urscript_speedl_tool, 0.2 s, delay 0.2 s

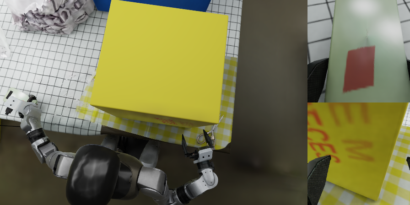R 168 752 -6, -22 24 95, 98 3 22, 82. L -618 891 144, -66 66 36, 46 -2 89, 79. Camera 939, 1 99 17, 100 -1 0

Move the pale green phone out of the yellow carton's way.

speedl(in_tool([0.000, 0.000, 0.000, 0.00, 0.00, 0.00]), a=5) # right
rq_move(0) # right
speedl(in_tool([-0.039, -0.024, 0.058, 0.04, -0.01, -0.04]), a=5) # left
rq_move(64) # left
